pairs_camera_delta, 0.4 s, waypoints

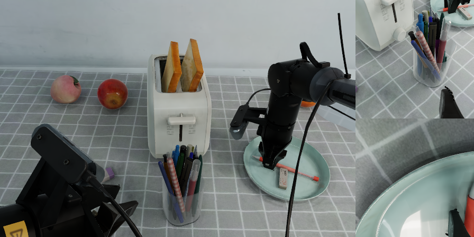R 207 93 664, 5 76 65, 44 -60 67, 17. L -75 106 378, 53 1 85, 75 46 -47, 27. Camera 525, 3 -74 -67

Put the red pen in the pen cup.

R: position x=+1 y=+1 z=+1 grip=-11 | L: position x=+0 y=+0 z=+0 rotation rx=+0.0 ry=+0.1 rz=+0.0 grip=+1
